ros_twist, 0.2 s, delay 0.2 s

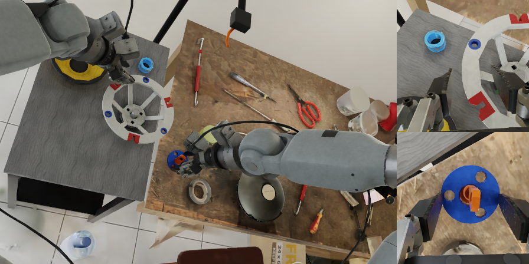R 401 -110 46, 12 20 -97, 86 -51 0, 62. L 577 89 110, 29 -57 -76, -87 -50 4, 41. Camera 82 235 926, 40 -37 -84, 11 -89 44

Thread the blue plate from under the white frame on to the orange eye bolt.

right_twist: {linear: {x: 0.000, y: 0.002, z: -0.032}, angular: {x: 0.00, y: 0.00, z: 0.00}}
right_gripper: {position: 0.021}
left_twist: {linear: {x: 0.000, y: 0.000, z: 0.000}, angular: {x: 0.00, y: 0.00, z: 0.00}}
left_gripper: {position: 0.042}
